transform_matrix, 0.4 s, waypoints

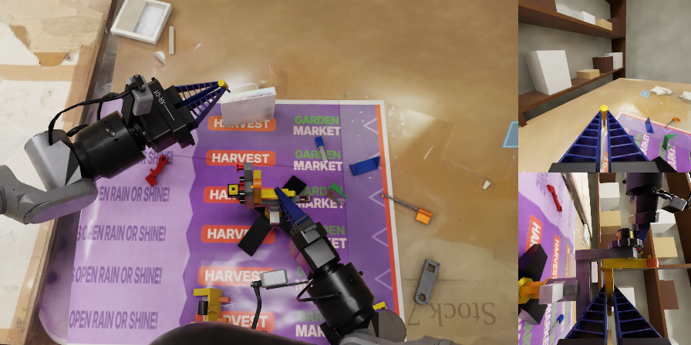R 375 11 151, 68 73 1, 0 -1 100, 11. L 502 139 255, 69 -72 8, -72 -69 -4, 10. Camera 153 -4 862, 34 7 -94, 21 -98 0
right matrix: -0.731 0.001 0.682 0.375 0.682 -0.011 0.731 0.011 0.008 1.000 0.007 0.151; gripper: 0.011
left matrix: -0.087 -0.722 0.687 0.502 0.034 -0.691 -0.722 0.139 0.996 -0.040 0.084 0.255; gripper: 0.010

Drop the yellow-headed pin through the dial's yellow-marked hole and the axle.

right matrix: -0.732 0.002 0.681 0.375 0.681 -0.011 0.732 0.011 0.009 1.000 0.007 0.151; gripper: 0.000
left matrix: 0.007 -0.942 0.337 0.385 -0.161 -0.333 -0.929 0.098 0.987 -0.048 -0.154 0.257; gripper: 0.000
